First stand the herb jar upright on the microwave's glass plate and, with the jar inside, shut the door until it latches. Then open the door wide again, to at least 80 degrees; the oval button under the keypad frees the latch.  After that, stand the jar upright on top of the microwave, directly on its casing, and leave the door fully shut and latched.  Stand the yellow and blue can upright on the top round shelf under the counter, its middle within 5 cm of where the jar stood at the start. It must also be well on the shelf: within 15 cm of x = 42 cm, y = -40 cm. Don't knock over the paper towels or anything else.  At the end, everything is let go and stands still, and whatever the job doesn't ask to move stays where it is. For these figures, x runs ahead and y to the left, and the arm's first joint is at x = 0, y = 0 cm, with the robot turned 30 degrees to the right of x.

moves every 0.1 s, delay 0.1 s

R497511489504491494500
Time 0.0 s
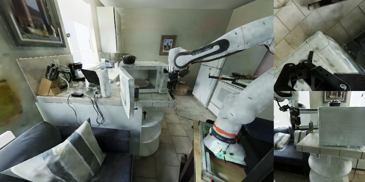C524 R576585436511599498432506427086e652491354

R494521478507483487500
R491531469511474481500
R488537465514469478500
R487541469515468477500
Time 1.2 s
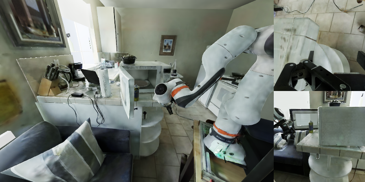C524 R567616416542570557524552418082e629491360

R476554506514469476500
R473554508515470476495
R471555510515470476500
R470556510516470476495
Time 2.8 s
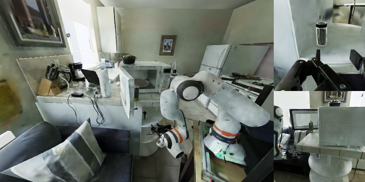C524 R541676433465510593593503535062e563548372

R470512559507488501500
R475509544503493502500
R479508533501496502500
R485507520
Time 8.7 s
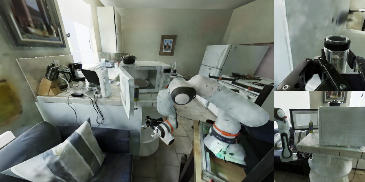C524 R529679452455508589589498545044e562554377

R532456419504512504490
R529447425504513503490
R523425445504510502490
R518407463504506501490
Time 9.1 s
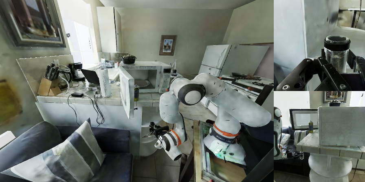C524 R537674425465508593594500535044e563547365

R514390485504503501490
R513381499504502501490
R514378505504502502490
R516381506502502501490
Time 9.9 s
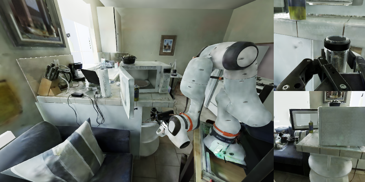C524 R534622418466505594594499534044e596504361

R518391511
R517394517
R513404534
R508414549
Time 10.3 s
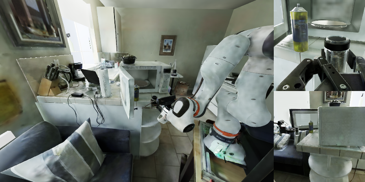C524 R533593420465505594594499535044e626492360

R501435566
R495453578
R490473581
R485488581
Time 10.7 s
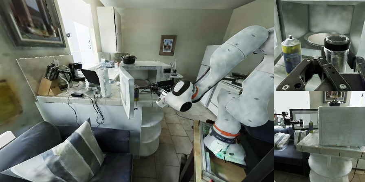C524 R531573438465505594594500535044e643490361

R482498571
R480504563
R482506550
R484505540
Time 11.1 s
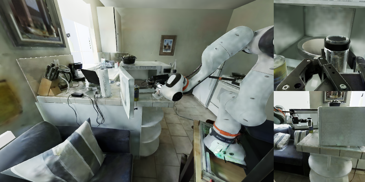C524 R528570458466505594594497534044e637490365

R489504526500500504490
R493502516500500504490
R497501509500500505490
R499500505499500505490
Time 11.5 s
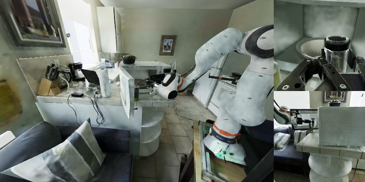C524 R524572465466505594594496534044e631491368

R501498505499500505490
R501498505499501505490
R502498505499501505490
R502498505499501505490
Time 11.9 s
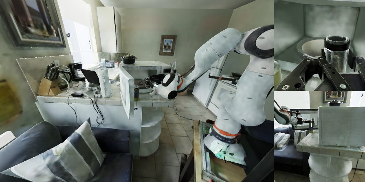C524 R524572465465505594594496535044e630491368

R502498505499501505490
R502498505499501504490
R502498505499501504490
R502499504500501504490
R502499503500501503490
R502500503500501503490
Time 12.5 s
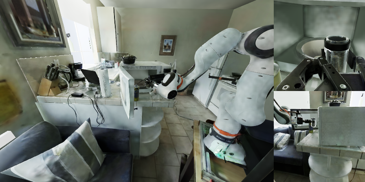C524 R524572465466505594594497534044e630491368

R502499503500501503490
R502499503500501503490
R502499503500501503490
R502499503500501503490
R502499503500501503490
R501499502
R501499502
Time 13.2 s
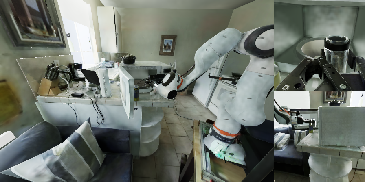C524 R524572466466505594594499534044e630491368

hold
hold
hold
R494500516
R488501532
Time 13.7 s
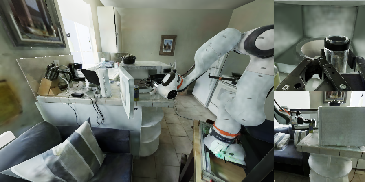C524 R524572466466505594594500534044e629491369

R480504555
R474508571
R468511581
R464513585
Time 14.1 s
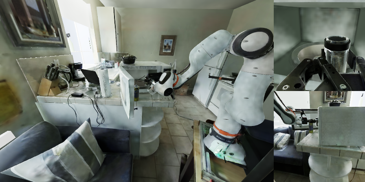C524 R521571480467503594594500533044e622494373

R464515576
R465517567
R469520552
R473521541
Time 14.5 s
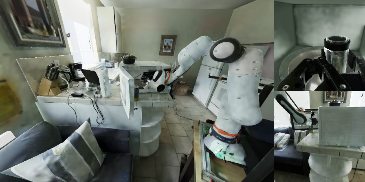C524 R515574502468503595595499532044e609500383

R479522525
R485521514
R489521506
R493520502
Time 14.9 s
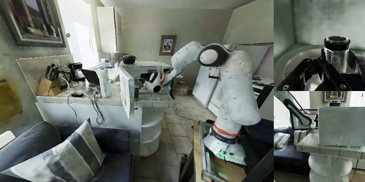C524 R510580511467503594595499533044e601506389

R495513500
R496508500
R497508499499499500529
R498508498499499500529
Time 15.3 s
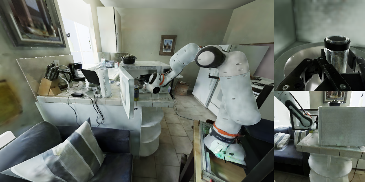C524 R509583511467503594594500533044e600507390

R498508498499499500529
R498506498499499500522
R498504498499499500514
R499503499499500500505
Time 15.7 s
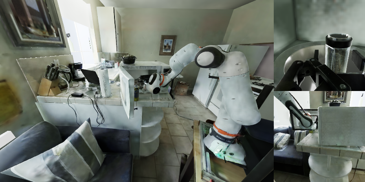C524 R509584511466503594594499534070e599508390

R499503499
R499503499
R499503499
R499503499
R499503499
R499502499
R499502499
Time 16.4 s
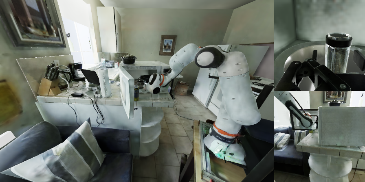C524 R509584511466503594594499534072e599508390

R499501499
R499501499
R505498482
R511495465
R521491441
R532485422
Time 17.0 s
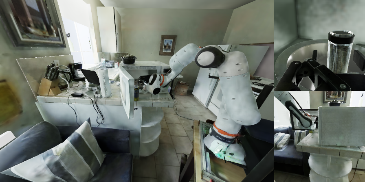C524 R508585508465504594594499535072e600507389

R541484409
R547486402
R552489401
R554492402502502498500
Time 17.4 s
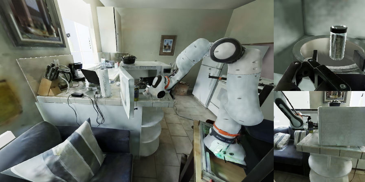C524 R513584486464505593593502536072e609499379

R550494403502502498500
R546496404502502497500
R528501406503499497508
R512505409503495497508
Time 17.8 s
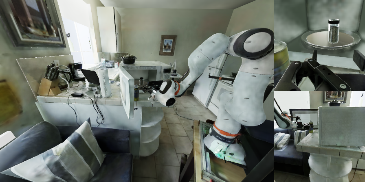C524 R521585458464506593593503536073e621493370

R493509421504494497511
R481512433504494497505
R473511454503497498500
R468512469503500498500
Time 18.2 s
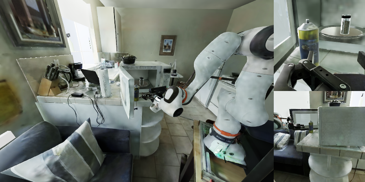C524 R517587433456505589590503544086e623492364

R469510485503502498500
R472509493503503498500
R483507499503503497500
R493504501503503497500
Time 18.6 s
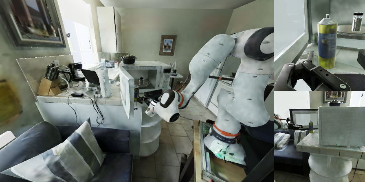C524 R507590427454505588589503546086e615494364

R501501501503503497500
R505498501503503497500
R506496500503503497500
R507496500503503497500
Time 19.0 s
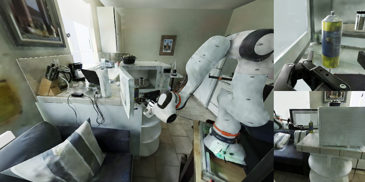C524 R504592427454505589589503546086e612495365

R507496500503503497500
R507497500503503497500
R507497500503503497500
R507497500503503497500
R507497500503503497500
R507497500503503497500
R506497499502502498500
R504498499
R503498500
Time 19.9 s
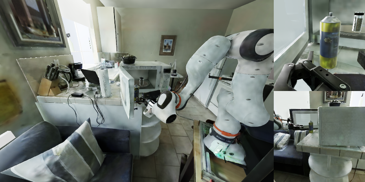C524 R505591427456504590590501544086e612495364

R503499500
R503499501
R503499501
R503499500
R503499500
R503499500
R503499500
R503499500
R503499500
R502499500
R495500514
R487502529
R477503545
R468506557
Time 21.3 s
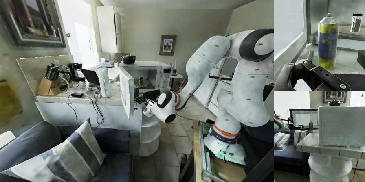C524 R505590430457504590590500543086e611496365

R463510558
R462512556
R466513545499497499500
R470512536499497499500
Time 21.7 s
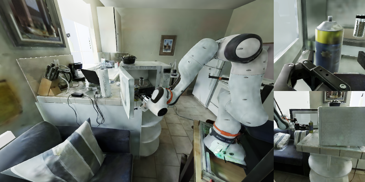C524 R499590445459503591591500541086e605499370

R477510523499497499500
R482508514499497499500
R486506508499496499460
R489505505499496499460
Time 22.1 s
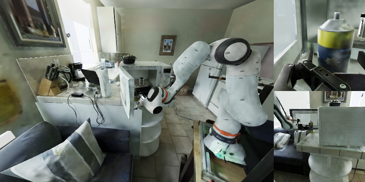C524 R495592451459502591591500541084e601501372

R491504505499496499460
R492504505499496499460
R492504505499496499460
R492504505498496499460
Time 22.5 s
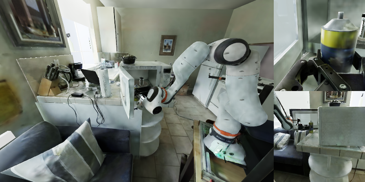C524 R494592452459502591591500541058e600502373

R492504505498496499460
R492504505498496499460
R493504505499496499490
R493504505499497499490
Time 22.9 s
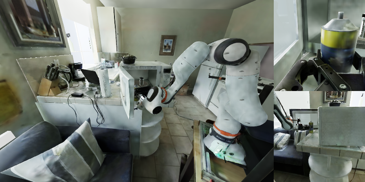C524 R494592452459502591591500541058e600502373

R494504505499497499490
R495504504
R499492496
R503479489
R517476465499499499490
